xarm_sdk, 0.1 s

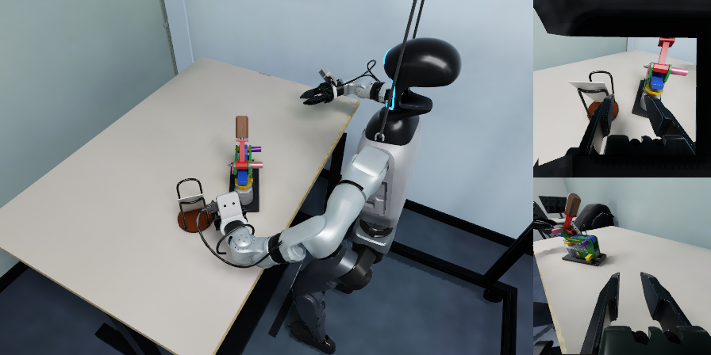R 321 -235 145, 67 72 -18, 74 -68 1, 29. L 297 267 141, 77 -62 -16, -63 -78 1, 45. Camera -94 711 843, 35 -59 -73, -86 -52 1
right.set_servo_cartesian([320.5, -235.2, 145.1, 177.6, -79.8, 49.8])
right.set_gripper_position(301)
left.set_servo_cartesian([296.9, 266.6, 141.1, 177.6, -80.6, -36.5])
left.set_gripper_position(464)

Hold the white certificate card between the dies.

right.set_servo_cartesian([320.0, -235.5, 146.2, 177.5, -79.8, 50.0])
right.set_gripper_position(291)
left.set_servo_cartesian([293.3, 232.8, 117.0, 177.0, -78.5, -33.9])
left.set_gripper_position(766)
